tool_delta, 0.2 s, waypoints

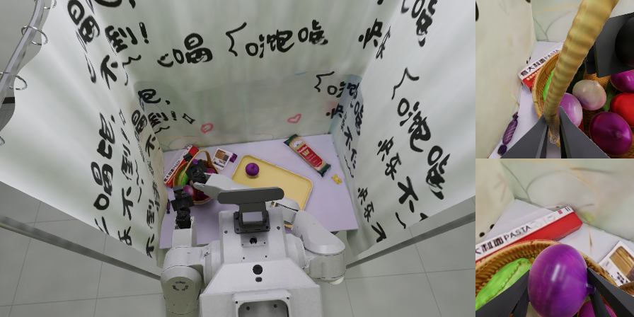R -264 1362 690, -31 63 71, 87 -11 48, 61. L -310 1341 522, -24 50 83, 96 0 27, 11. Camera 1492, -1 88 47, 100 2 0

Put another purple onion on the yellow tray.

R498505496497518498459 L500500500500500500495
